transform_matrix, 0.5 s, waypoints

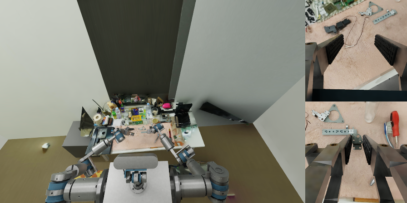R 607 -62 73, 45 6 -89, 8 -100 -3, 21. L 571 145 131, 43 -20 -88, -42 -91 0, 60. Camera -109 -45 1377, 67 -3 -74, -3 -100 2
right matrix: 0.889 0.078 0.451 0.607 0.056 -0.997 0.062 -0.062 0.454 -0.030 -0.891 0.073; gripper: 0.021
left matrix: 0.798 -0.423 0.429 0.571 -0.372 -0.906 -0.203 0.145 0.474 0.002 -0.880 0.131; gripper: 0.060

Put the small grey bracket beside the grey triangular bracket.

right matrix: 0.760 0.349 0.548 0.681 0.286 -0.937 0.200 -0.035 0.583 0.005 -0.812 0.042; gripper: 0.016
left matrix: 0.798 -0.423 0.429 0.571 -0.371 -0.906 -0.203 0.145 0.475 0.003 -0.880 0.131; gripper: 0.061
